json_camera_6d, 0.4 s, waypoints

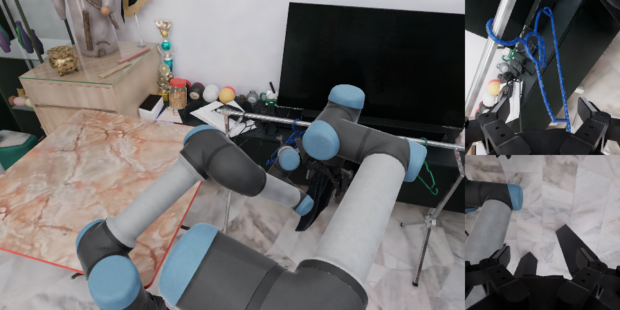R 255 86 887, -1 76 65, 63 51 -59, 85. L 240 -25 1449, 9 -16 98, 39 92 11, 85. Camera 1710, 0 -76 -65
{"right": {"position": [0.255, 0.086, 0.887], "rotation": [0.779, -0.405, 0.479, 0.627, 0.513, -0.586], "gripper": 0.085}, "left": {"position": [0.240, -0.025, 1.449], "rotation": [0.918, -0.369, -0.144, 0.386, 0.916, 0.113], "gripper": 0.085}}

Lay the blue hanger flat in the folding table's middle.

{"right": {"position": [0.255, 0.086, 0.887], "rotation": [0.779, -0.404, 0.479, 0.627, 0.513, -0.586], "gripper": 0.085}, "left": {"position": [0.241, -0.030, 1.466], "rotation": [0.909, -0.368, -0.196, 0.400, 0.901, 0.168], "gripper": 0.045}}
